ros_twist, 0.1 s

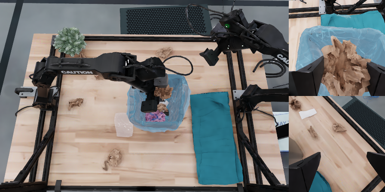R 176 -246 249, 36 45 -82, 78 -62 0, 79. L -27 -56 266, -5 -62 -78, -100 8 0, 54. Camera -298 11 1019, 32 0 -95, 1 -100 1

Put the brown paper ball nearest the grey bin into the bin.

right_twist: {linear: {x: 0.000, y: 0.000, z: 0.000}, angular: {x: 0.00, y: 0.00, z: 0.00}}
right_gripper: {position: 0.079}
left_twist: {linear: {x: -0.013, y: -0.004, z: -0.120}, angular: {x: -0.01, y: -0.06, z: 0.03}}
left_gripper: {position: 0.019}
